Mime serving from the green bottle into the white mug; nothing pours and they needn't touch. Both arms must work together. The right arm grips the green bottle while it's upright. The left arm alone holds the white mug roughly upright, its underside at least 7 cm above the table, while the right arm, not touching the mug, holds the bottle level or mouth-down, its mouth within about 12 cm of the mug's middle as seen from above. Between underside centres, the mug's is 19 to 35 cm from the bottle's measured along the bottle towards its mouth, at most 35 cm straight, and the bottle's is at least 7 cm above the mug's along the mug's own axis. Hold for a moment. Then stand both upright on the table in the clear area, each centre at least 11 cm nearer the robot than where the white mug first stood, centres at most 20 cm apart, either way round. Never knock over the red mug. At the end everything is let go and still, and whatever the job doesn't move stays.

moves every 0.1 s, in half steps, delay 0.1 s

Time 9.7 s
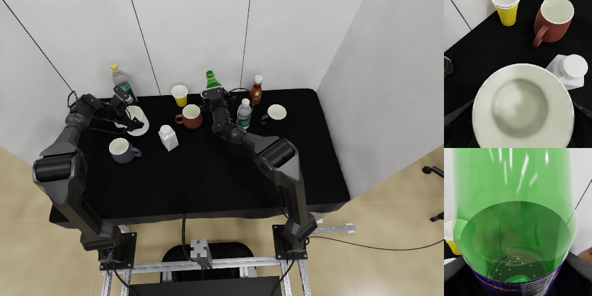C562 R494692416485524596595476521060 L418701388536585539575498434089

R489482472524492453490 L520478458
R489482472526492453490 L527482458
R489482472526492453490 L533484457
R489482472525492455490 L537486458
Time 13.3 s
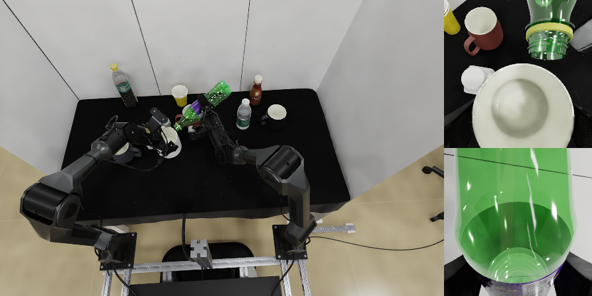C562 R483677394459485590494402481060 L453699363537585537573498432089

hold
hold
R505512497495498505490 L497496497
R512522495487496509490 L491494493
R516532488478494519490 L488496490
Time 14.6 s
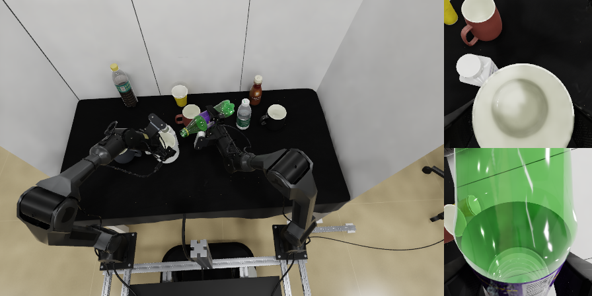C562 R488688385454502589529406517060 L451703359535586537575498433089

R505536474461494535490 L502510494
R503536474461494535490 L506512493
R505536474459496534490 L508512494
R502536471459494536490 L508514494502496499490
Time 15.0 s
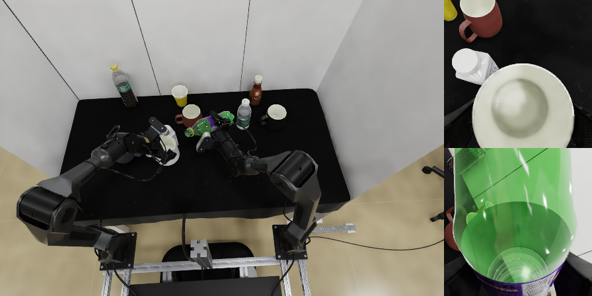C562 R490692380451510587546418535060 L451706358535586538575499434089

R500538469459494536490 L507518496
R499538468459494534490 L509522496501494498490
R497538468459496534490 L507526496
R497538468459496534490 L507530496
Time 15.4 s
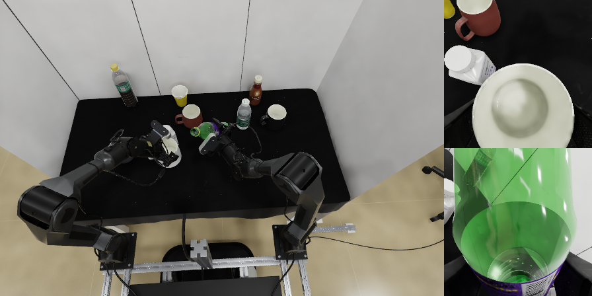C562 R490696375447517583560438551060 L453709357535585539576499436089

R497538466459498534490 L507530496500496500490
R497542466460498532490 L507532498
R497542468458498532490 L509534496501494498490
R498546470458498532490 L509538498
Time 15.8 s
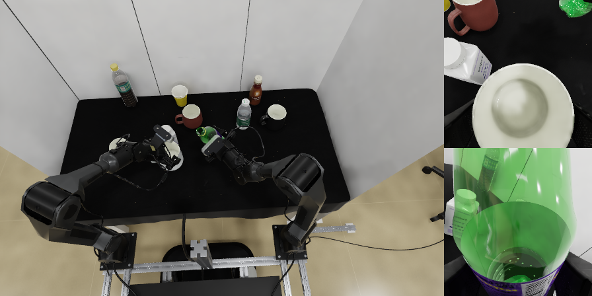C562 R489701370443523579569461561060 L454715356534585540577499436089

R498548470458498532490 L509540496501494498490
R499550475461498528490 L509542498501492498490
R502554480464500525490 L507542498501492498490
R502556486472500519490 L506540500499490498490
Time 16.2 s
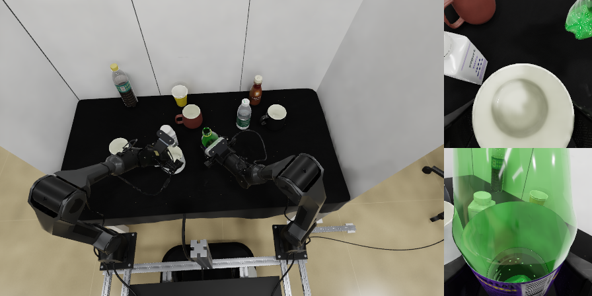C562 R488705364437528573572487568060 L455722356533585541579499439089

R506556493478500512490 L504536501499490498490
R507552498483500510490 L502532501500492500490
R508538500488502505490 L500520500
R508534502491502502490 L500518500
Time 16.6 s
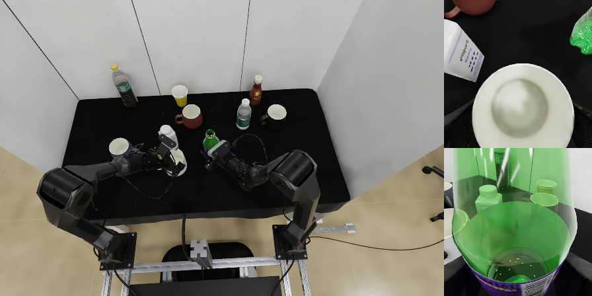C562 R488711363435529570573497569060 L456727356531585542582498443089

R507534504494502500490 L500516500500496500490
R509538505494502500490 L500518500
R507536504494500498490 L499518498500496500490
R508536502 L499518498500496500490
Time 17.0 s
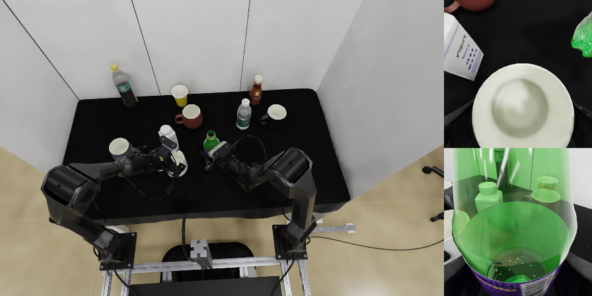C562 R488713363434529570572499569060 L456729356531585543583499444089

R508536502 L498518499500494500490
R508532502 L498512499
R508526502494502498490 L498506499
R510522503494502498540 L499502498500500500514
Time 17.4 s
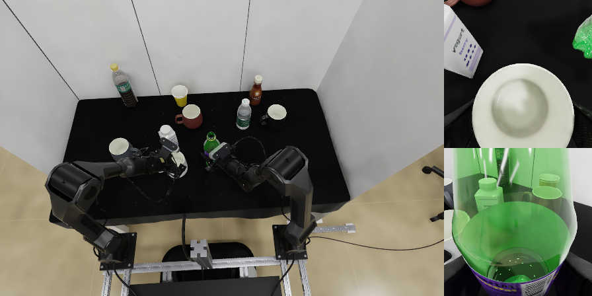C562 R488715363434529569572498570060 L456731356530585544584499445089

R510520503494502498540 L499502498500500500512
R510522503494502498536 L499502498500500500511
R510530501491502495516 L497504495
R509530498491502495500 L498506493
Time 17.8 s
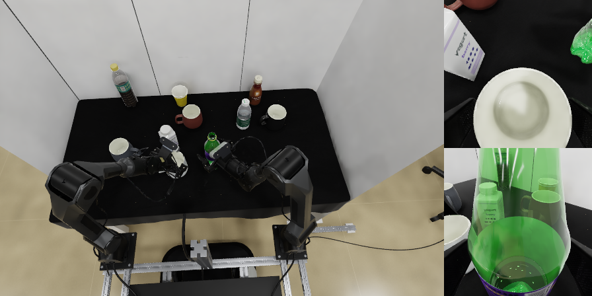C562 R488714364433527570572499569100 L456731357530584545584499446100

R507526498493502494500 L498506493
R505520497493502494500 L498506493
R505514497495500496500 L498506493
R503510497 L498506493
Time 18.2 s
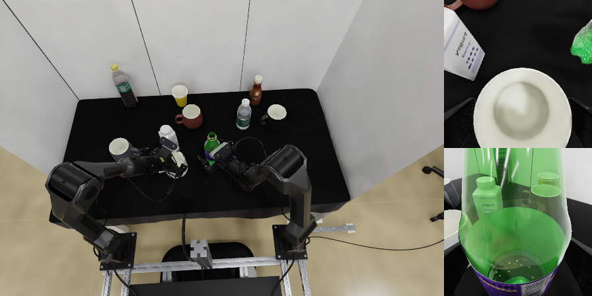C562 R489716364434530569572500569100 L456731357530584545584499446100

R502504499 L498504493
L499504496
hold
hold
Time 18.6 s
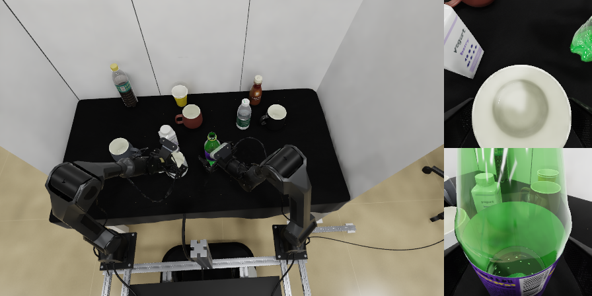C562 R489717364434531569572500569100 L456731356530585544584499446100

hold
R515492485 L493480490
R528484468 L487460480
R539468457 L481438472
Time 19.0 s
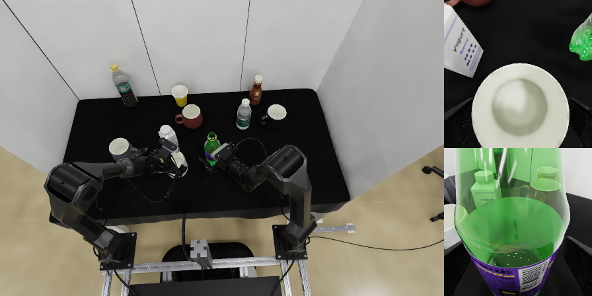C562 R492718361435533568573500569100 L456729354531585544584498445100

R540452455 L477428473
R537448458505500504500 L476430475
R530456467505500504500 L481442478
R534450462 L482430476
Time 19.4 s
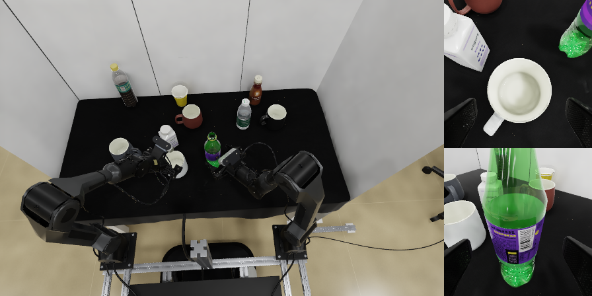C562 R498712354435532569573500569100 L452718349530585544584499445100

R540442455 L480412474
R530454467 L488430484
R515476483 L493458496
R503490497 L499484504
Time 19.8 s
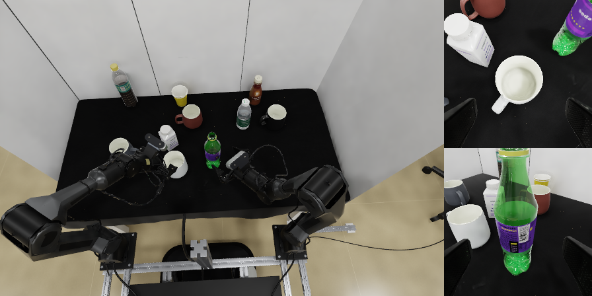C562 R503706349435532569573500569100 L450709345530585543584498446100

R500490500 L500490506
R500490500 L502488509
R500490500 L502488509
R500492500 L502490507
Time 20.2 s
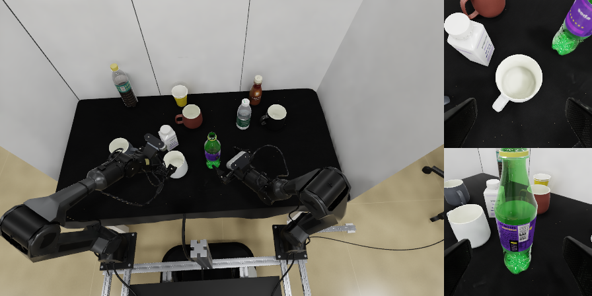C562 R503705349435531569573500569100 L450708346530585543584499446100

R500494500 L501494504
hold
hold
hold
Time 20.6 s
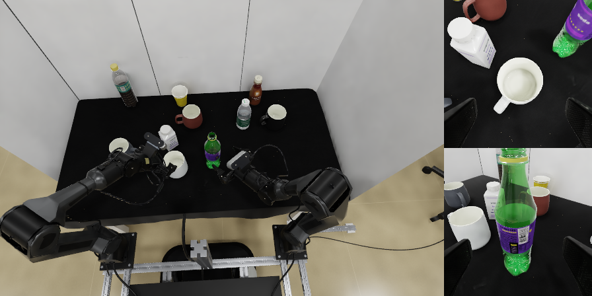C562 R503704349435531569573500569100 L450707346530585544584499446100

hold
hold
hold
hold
